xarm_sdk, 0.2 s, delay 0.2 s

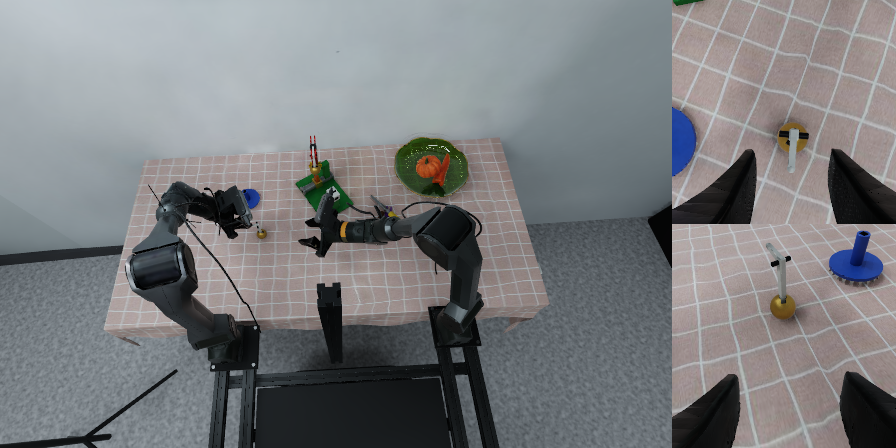R 271 71 91, 29 82 -50, 94 -34 0, 54. L 312 242 126, 18 -47 -86, -95 -31 -3, 37. Camera -187 8 1011, 46 -2 -89, -8 -100 -2
right.set_servo_cartesian([270.8, 71.1, 90.7, -180.0, -60.1, 70.3])
right.set_gripper_position(463)
left.set_servo_cartesian([311.5, 242.4, 126.0, -177.7, -30.5, -73.2])
left.set_gripper_position(313)

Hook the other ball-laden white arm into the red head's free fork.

right.set_servo_cartesian([270.9, 71.1, 90.5, -180.0, -60.1, 70.3])
right.set_gripper_position(465)
left.set_servo_cartesian([311.9, 238.2, 113.4, -179.6, -30.9, -76.7])
left.set_gripper_position(327)
